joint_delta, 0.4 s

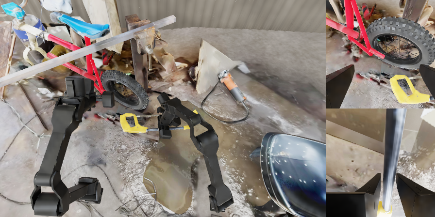R joints 31 132 98 -51 -18 114, 364 6 56, -8 31 -95, -99 -15 4, 16. L joints 0 69 75 -43 0 -1, 356 276 359, 79 0 -61, 1 -100 1, 86. Camera -115 -19 1003, 54 1 -84, 6 -100 2

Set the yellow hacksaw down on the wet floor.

R435401350524496413484
